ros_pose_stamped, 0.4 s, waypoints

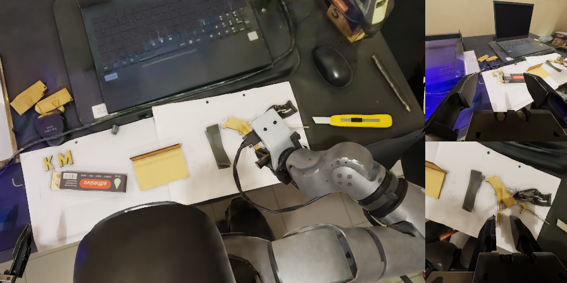R 182 -178 45, 47 17 -87, 33 -94 0, 24. L 161 277 148, 88 -38 -28, -38 -92 4, 80. Camera 72 -39 736, 21 -7 -97, -28 -96 0
right_pose: {position: {x: 0.1818, y: -0.1779, z: 0.0454}, orientation: {x: -0.953, y: -0.163, z: -0.252, w: 0.045}}
right_gripper: {position: 0.0238}
left_pose: {position: {x: 0.1605, y: 0.2771, z: 0.1478}, orientation: {x: 0.786, y: -0.144, z: 0.587, w: 0.133}}
left_gripper: {position: 0.0798}

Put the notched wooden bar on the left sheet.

right_pose: {position: {x: 0.1786, y: -0.1727, z: 0.0103}, orientation: {x: -0.953, y: -0.165, z: -0.251, w: 0.048}}
right_gripper: {position: 0.0231}
